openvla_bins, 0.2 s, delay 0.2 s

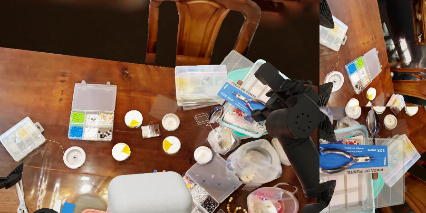R 315 -8 1417, -25 6 97, 64 -74 21, 70. L -453 150 1382, 39 -45 80, 88 44 -18, 92. Camera 1565, 0 -36 -93

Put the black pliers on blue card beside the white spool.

128 128 128 128 128 128 193 128 128 128 128 128 128 255
